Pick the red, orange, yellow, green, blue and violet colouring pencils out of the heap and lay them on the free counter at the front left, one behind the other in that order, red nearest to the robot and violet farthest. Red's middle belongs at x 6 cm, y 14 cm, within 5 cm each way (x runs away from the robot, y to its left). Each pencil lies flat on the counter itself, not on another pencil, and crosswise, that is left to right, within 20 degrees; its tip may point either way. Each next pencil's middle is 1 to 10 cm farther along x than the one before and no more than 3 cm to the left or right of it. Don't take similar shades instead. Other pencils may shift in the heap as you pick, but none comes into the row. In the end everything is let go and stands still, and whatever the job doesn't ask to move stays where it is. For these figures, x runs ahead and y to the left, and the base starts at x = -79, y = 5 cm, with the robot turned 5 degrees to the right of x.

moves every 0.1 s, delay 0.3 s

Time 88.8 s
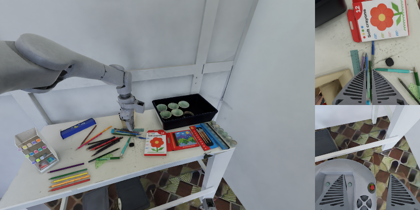C537 R557735296497596526600502503119e551603209 L459649387499600500482500402012e442516317 E500536

L502501499
L502501500
hold
hold
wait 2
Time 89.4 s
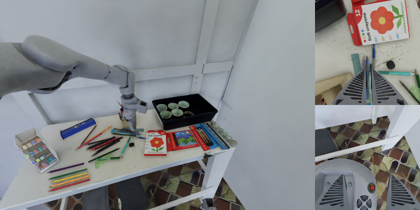C537 R557735296497596526600502503119e551603209 L460650387499600500482500402012e444517317 E500536

L505503499
L510506499
L512508499
L512509499
L512508498
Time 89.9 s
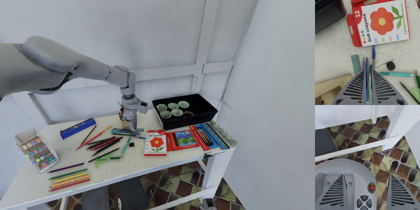C537 R557735296497596526600502503119e551603209 L462651387499600500481500402012e445518318 E500536

L513508498
L513508498
L513509498
L514508497
